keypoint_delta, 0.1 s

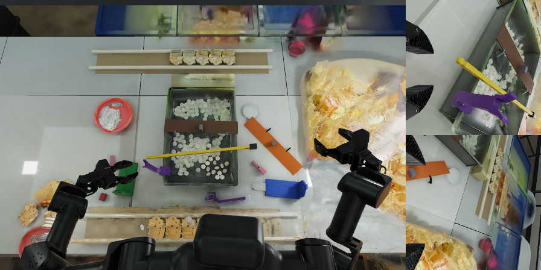R 500 1092 407, -30 57 76, 93 0 37, 105. L -314 1268 302, 66 62 42, 56 -4 -83, 47. Camera 1389, 0 94 35, 100 0 0

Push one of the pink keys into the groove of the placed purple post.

L497503487486512518465511513
